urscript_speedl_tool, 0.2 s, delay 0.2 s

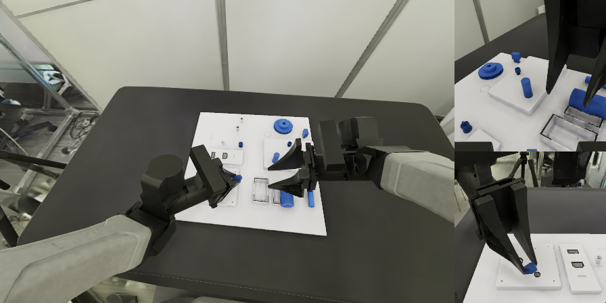R 94 433 199, -97 24 11, 11 -1 99, 44. L -2 453 203, 82 30 49, 47 14 -87, 17. Camera 515, -4 84 54, 100 4 0

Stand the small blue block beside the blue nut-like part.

speedl(in_tool([0.000, 0.000, 0.000, 0.00, 0.00, 0.00]), a=5) # right
rq_move(104) # right
speedl(in_tool([-0.001, -0.001, 0.002, 0.01, 0.03, 0.00]), a=5) # left
rq_move(244) # left
